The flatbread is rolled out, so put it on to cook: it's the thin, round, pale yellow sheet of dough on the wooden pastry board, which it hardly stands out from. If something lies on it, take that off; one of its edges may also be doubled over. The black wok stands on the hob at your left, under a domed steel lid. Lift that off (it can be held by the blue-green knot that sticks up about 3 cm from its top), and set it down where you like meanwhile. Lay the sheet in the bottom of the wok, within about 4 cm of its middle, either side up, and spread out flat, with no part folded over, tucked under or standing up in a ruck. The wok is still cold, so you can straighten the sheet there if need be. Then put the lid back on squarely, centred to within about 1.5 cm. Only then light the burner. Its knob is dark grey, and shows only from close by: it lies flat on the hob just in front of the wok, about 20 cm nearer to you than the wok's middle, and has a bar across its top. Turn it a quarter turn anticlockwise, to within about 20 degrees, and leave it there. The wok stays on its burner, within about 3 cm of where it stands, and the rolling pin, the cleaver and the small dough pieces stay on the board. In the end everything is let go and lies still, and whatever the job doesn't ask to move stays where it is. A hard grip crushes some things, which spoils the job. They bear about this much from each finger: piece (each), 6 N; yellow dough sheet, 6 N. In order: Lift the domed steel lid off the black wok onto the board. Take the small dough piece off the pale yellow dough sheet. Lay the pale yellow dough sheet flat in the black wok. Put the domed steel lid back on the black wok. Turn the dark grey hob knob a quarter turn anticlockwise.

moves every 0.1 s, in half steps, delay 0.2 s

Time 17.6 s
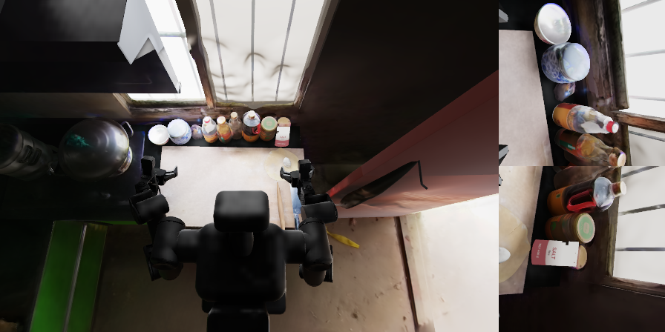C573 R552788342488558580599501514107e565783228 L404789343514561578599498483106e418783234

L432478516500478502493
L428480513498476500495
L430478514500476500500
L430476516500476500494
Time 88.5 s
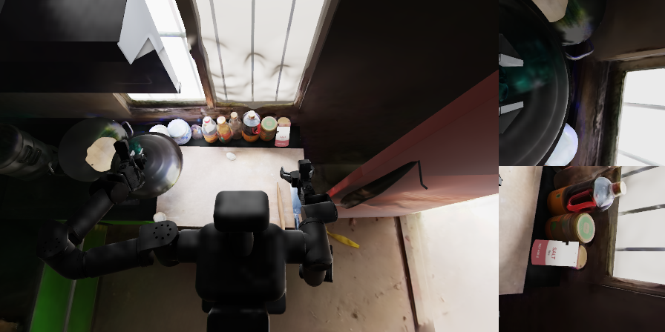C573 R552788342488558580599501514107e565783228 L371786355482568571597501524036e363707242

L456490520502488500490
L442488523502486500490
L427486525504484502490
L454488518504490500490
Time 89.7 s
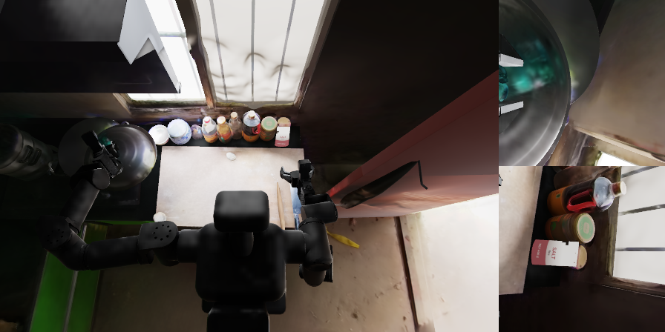C573 R552788342488558580599501514107e565783228 L336784363461567564586502551036e362711250

L454488520504490500490
L442490523504486500490
L429486526504482502490
L456488520502488500490
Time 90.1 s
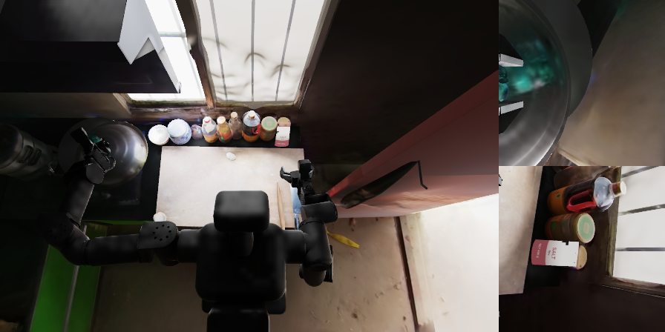C573 R552788342488558580599501514107e565783228 L324784365455566561581501558036e362713254

L456488520504490500490
L442488523504486500490
L430488524504482500490
L456488520504490500490
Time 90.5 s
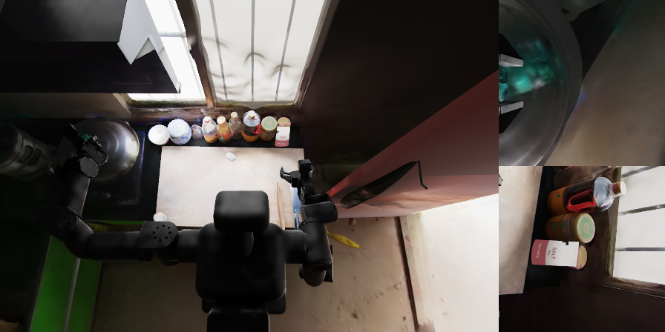C573 R552788342488558580599501514107e565783228 L312784368449565556575501566036e363716261

L460502520502492500490
L452512522502490500490
L452514522502490500490
L466510517502492500490e516530540
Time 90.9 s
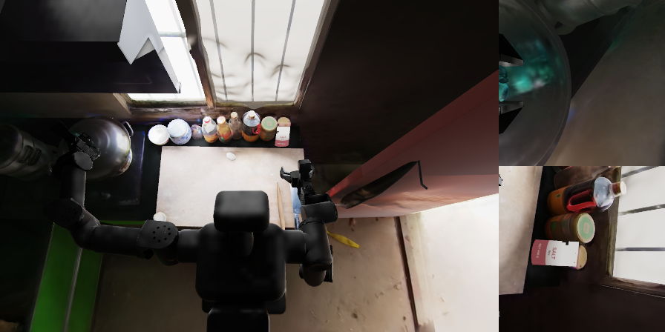C573 R552788342488558580599501514107e565783228 L301784371445565552569501572036e364719268

L483514512e512526525
L495526506
L498526504
L495514506
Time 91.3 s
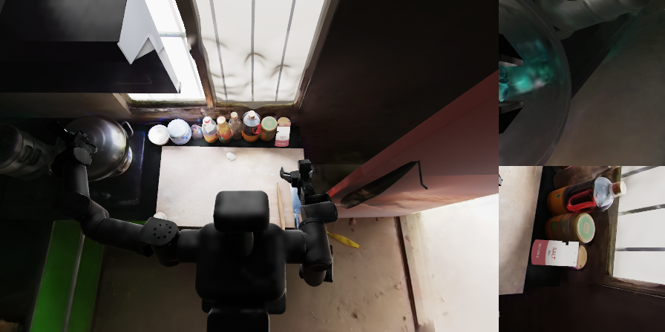C573 R552788342488558580599501514107e565783228 L295788373442565550566501575036e367724276

L496512504
L498510504
L498508504
L498506504
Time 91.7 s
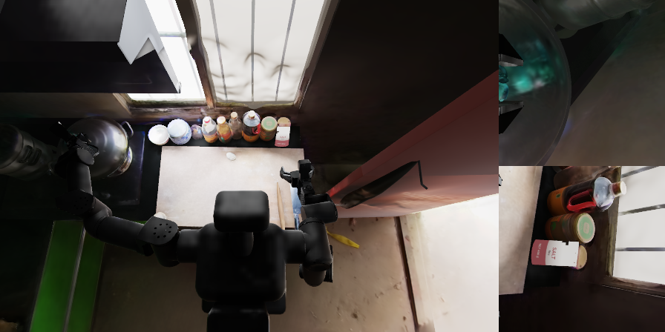C573 R552788342488558580599501514107e565783228 L294792373442565550566500575036e368726278

L498506504
L498506504
L500504504502500502521
L500500504502500500521
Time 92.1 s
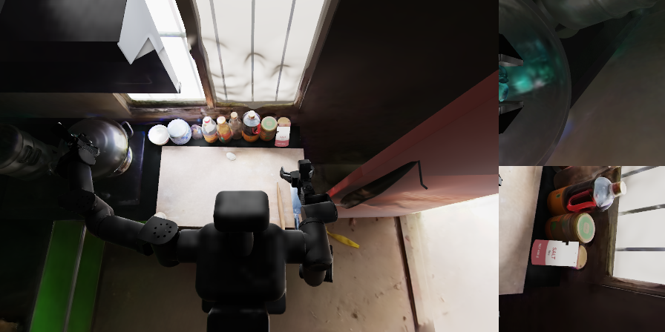C573 R552788342488558580599501514107e565783228 L294794374442565550566501575036e369727279

L502500504500500500518
L502500502500500500505
L506500505
L504500502
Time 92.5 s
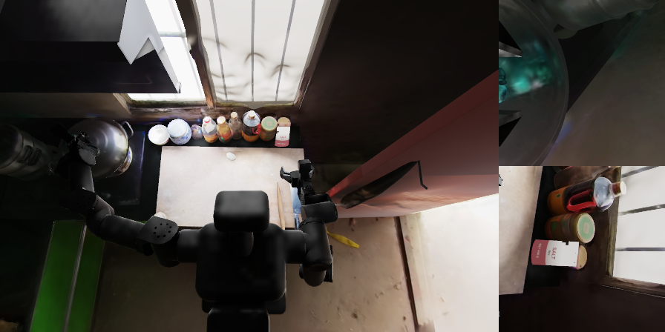C573 R552788342488558580599501514107e565783228 L293794374442564550566500576055e369728279

hold
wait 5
L524472478
L548444454
L544452438498502500500
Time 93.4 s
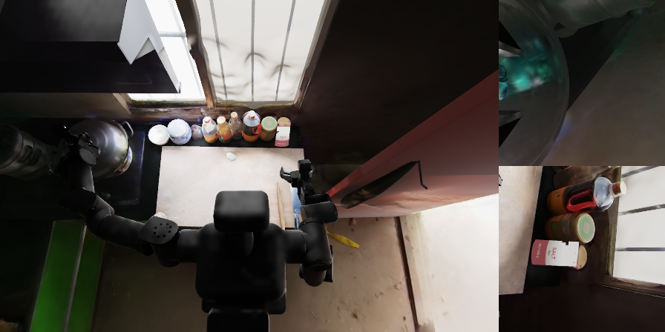C573 R552788342488558580599501514107e565783228 L295793374442564550566500576055e368726277

L536476435496504498500
L532490437494504497500
L522502432494502497500
L521516430494502495500
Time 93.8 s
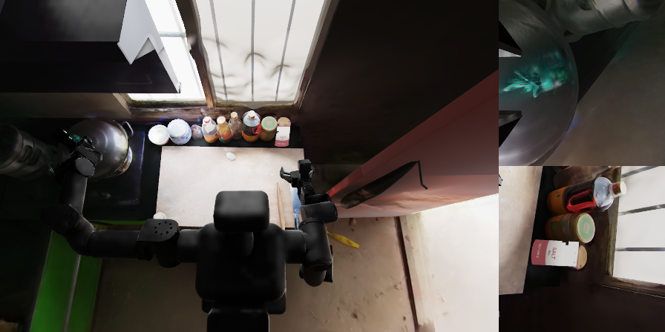C573 R552788342488558580599501514107e565783228 L304785363444565551566499575055e363716261

L519522429492504495500
L519522429492504495500
L517522429492502495500
L517522429492502495500
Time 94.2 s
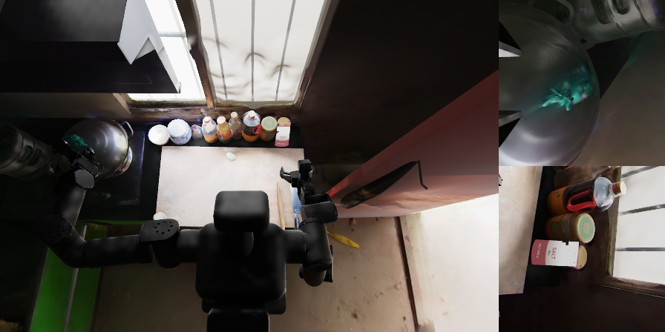C573 R552788342488558580599501514107e565783228 L309787350447569550568500573055e362709250

L519522429494504495500
L519522427494504495500
L519522427492502495500e510460477
L514528431492502495500e507466485
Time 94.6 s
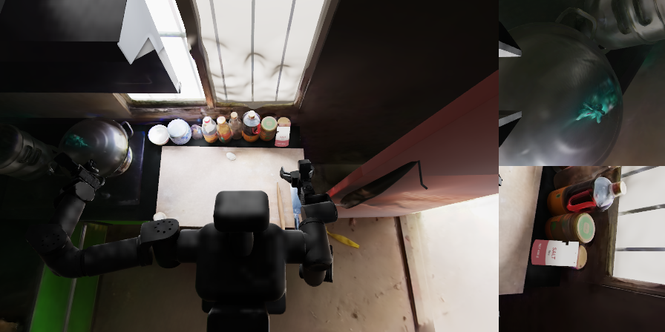C573 R552788342488558580599501514107e565783228 L313791336451572548570500572055e363702243

L512538431490504495500
L512540433490502495500
L503550450492502495495
L495564463493504493495
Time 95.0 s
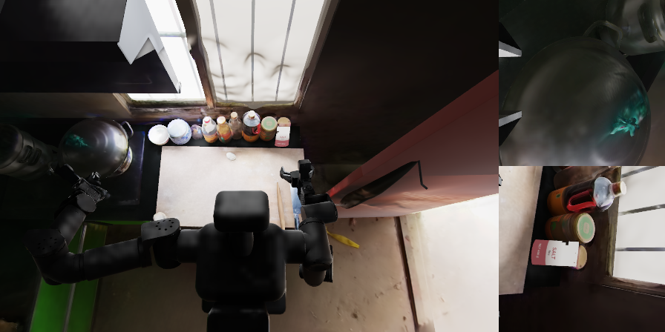C573 R552788342488558580599501514107e565783228 L316797323454576546571500570055e364697239

L491568469493504493500
L486570483492504495493
L480574494492504495494
L484574499493504493500
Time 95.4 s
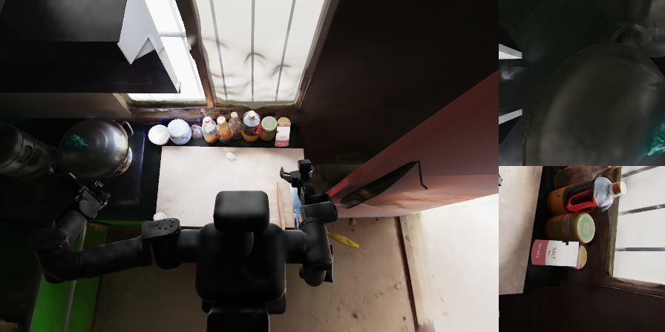C573 R552788342488558580599501514107e565783228 L315808316459580544573500569050e364700241

L482574498492502495493
L482574498492502495494
L486570499494504495500
L490546497
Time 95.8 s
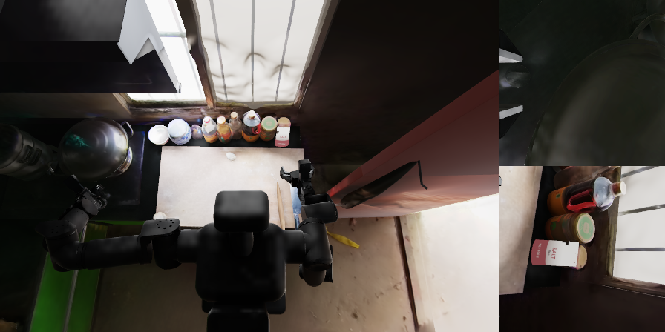C573 R552788342488558580599501514107e565783228 L311822316462583541574500567043e362709248

L492538497496500498494
L490536499496500496494
L494536499
L494530499496502498500
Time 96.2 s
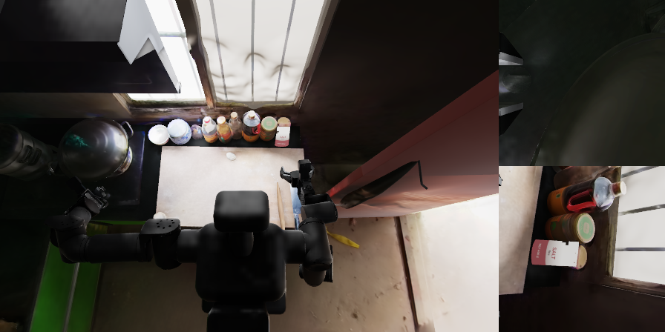C573 R552788342488558580599501514107e565783228 L308831316465585540575500566037e362716253

L498526498
L496520500
L498518498
L498516498
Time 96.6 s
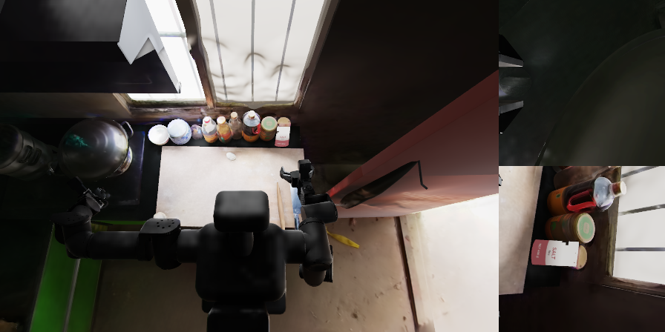C573 R552788342488558580599501514107e565783228 L307836316466586539575500566035e363721256

L498514498498502498500
L500514500
L498514500
L502512500
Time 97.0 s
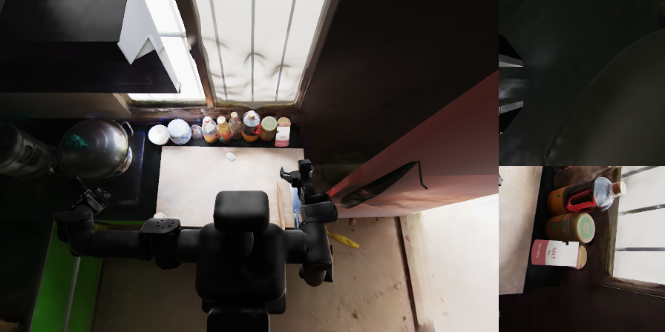C573 R552788342488558580599501514107e565783228 L306838316467586539576500565035e363723257

L502508498
L502504498
L500504498
L500504498
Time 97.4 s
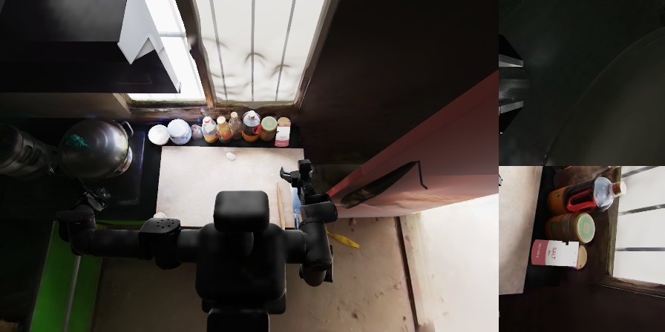C573 R552788342488558580599501514107e565783228 L306839317467586539576500565035e363725258

L502504498
L502504498
hold
hold
hold
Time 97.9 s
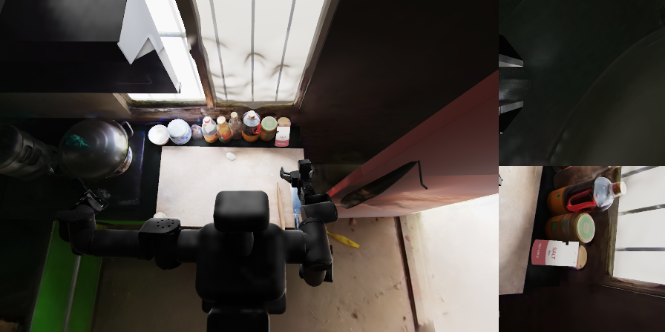C573 R552788342488558580599501514107e565783228 L306840316467586538576500565035e363725258

hold
L498512502
L498522504
L500524504498500500500
L500514504
L498510504
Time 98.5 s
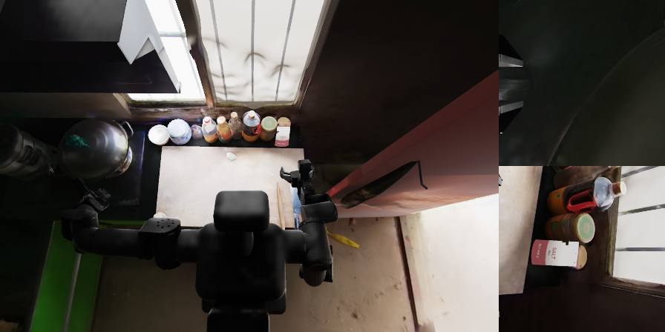C573 R552788342488558580599501514107e565783228 L305843317468587538576500565035e364727260

L498510502
L498512502
L498510502
L500510502
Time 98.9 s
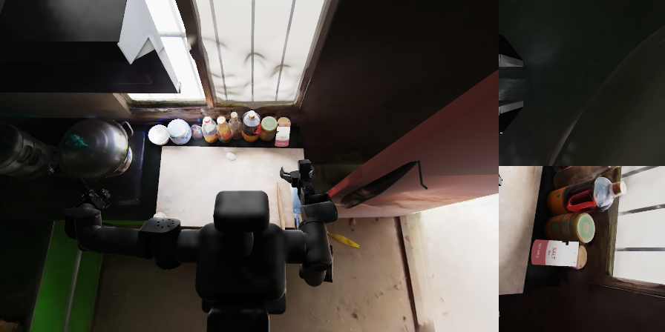C573 R552788342488558580599501514107e565783228 L305845317467587538576500565035e365730261

L500512502
L498510502
L500504500500500500475
L500500500498498500475
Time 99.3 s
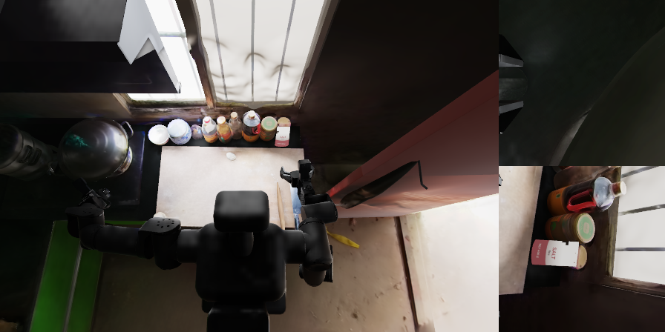C573 R552788342488558580599501514107e565783228 L305847318468587538576500565035e366732263

L500500500500498500484
L498498504
L498498502
hold
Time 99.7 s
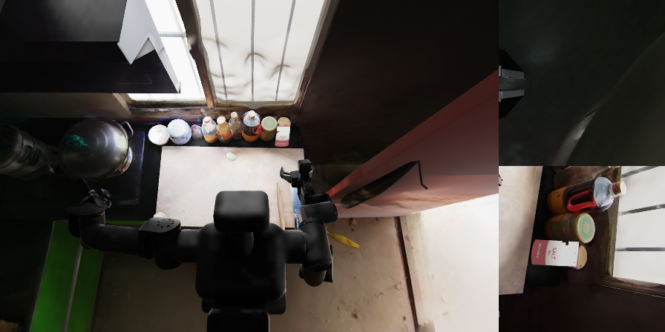C573 R552788342488558580599501514107e565783228 L305848317468587537576500565012e366733263

L498498502
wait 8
L498498502502486496500
L498496502505470490500
L498496504507466489500
L498496504507466489500
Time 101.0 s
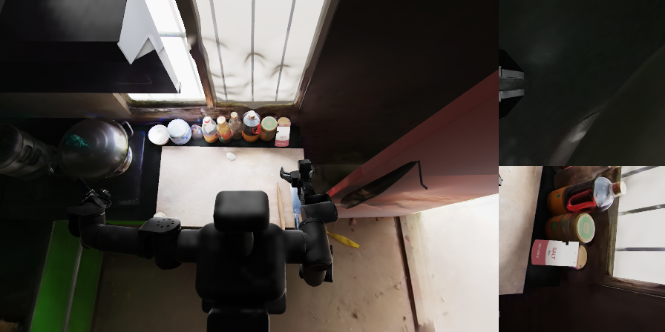C573 R552788342488558580599501514107e565783228 L305848317467587536570498571012e366733263

L496496504507466489500
L497496506509466491500
L497498506507466491500
L497498506507466491500
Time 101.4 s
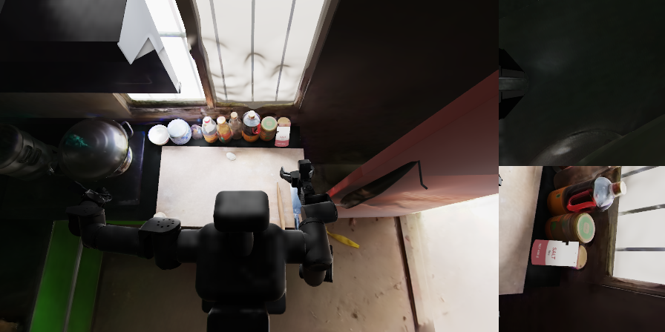C573 R552788342488558580599501514107e565783228 L305848317465589531549489587013e366733264

L499498506507464489500
L499498506509464489500
L499498506509466489500
L501500506507466489507
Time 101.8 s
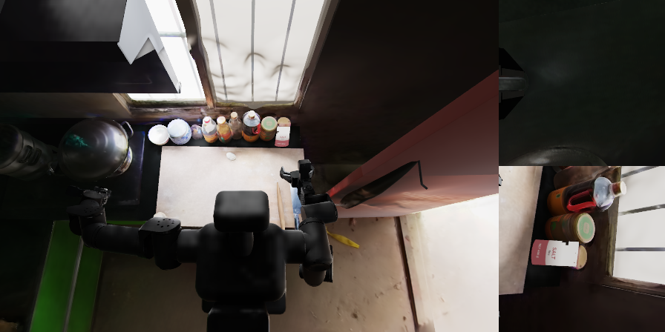C573 R552788342488558580599501514107e565783228 L304847317465590525522482596014e366734264

L501500506507466489500
L501498506509466491500
L501498508509466491500
L501498508509466489500e505520488
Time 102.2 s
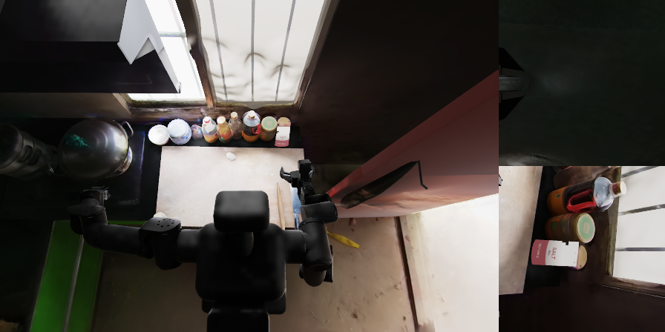C573 R552788342488558580599501514107e565783228 L304848317466592520495477597014e367735265

L501500508509466489500
L499504506511464489500
L499504506511464489500
L499502508511464489500
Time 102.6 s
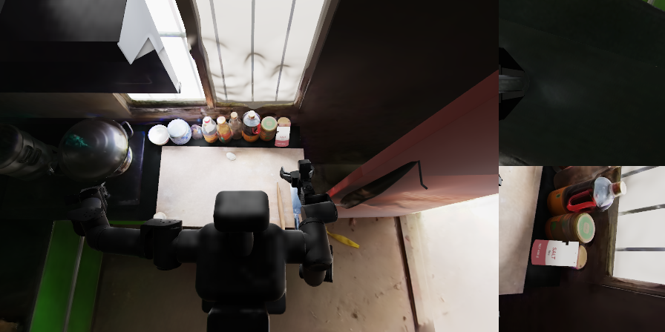C573 R552788342488558580599501514107e565783228 L304848317469594515469475592014e368738263

L500500500500500500500
L500500500500500500500
L502496498500490496500
hold
